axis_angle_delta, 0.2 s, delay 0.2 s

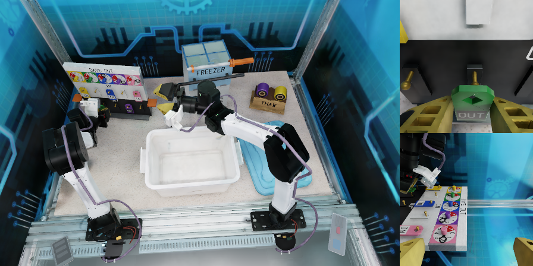R 363 113 303, 26 97 -1, -1 1 100, 73. L 508 409 75, 93 -13 -34, -14 -99 -1, 30. Camera -183 2 945, 53 -3 -85, -5 -100 0

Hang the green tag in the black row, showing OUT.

right position: 0.0 0.0 0.0; gripper: 7.4
left position: 0.1 -0.2 -0.2; rotation: -0.82 0.55 0.17 0.8; gripper: 2.4
